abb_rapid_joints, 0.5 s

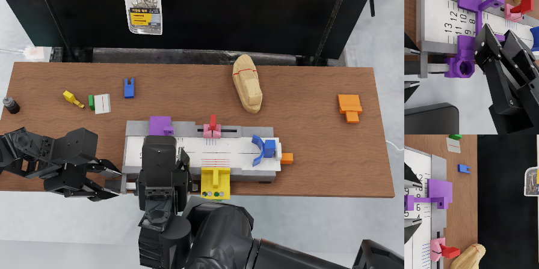R joints -33 -16 77 -98 -67 9 -74, 447 53 183, 83 4 -56, 4 -100 -1, 39. L joints -57 58 -92 -95 34 10 -40, 406 162 136, 2 -64 -77, -100 -3 0, 33. Camera 144 -27 936, 42 2 -91, 5 -100 0
T_ROB_R: MoveAbsJ [-32.8,-16.5,76.8,-97.9,-67.3,8.7,-73.7], vmax, fine, tool0;
T_ROB_R: g_MoveTo 39.3;
T_ROB_L: MoveAbsJ [-57.4,57.9,-92.3,-94.9,33.6,10.1,-39.6], vmax, fine, tool0;
T_ROB_L: g_MoveTo 33.3;

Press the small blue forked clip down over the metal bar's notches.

T_ROB_R: MoveAbsJ [-30.8,-24.1,76.2,-114.5,-69.6,14.5,-79.7], vmax, fine, tool0;
T_ROB_R: g_MoveTo 50.4;
T_ROB_L: MoveAbsJ [-61.4,66.9,-90.3,-103.4,37.0,14.7,-41.3], vmax, fine, tool0;
T_ROB_L: g_MoveTo 34.0;
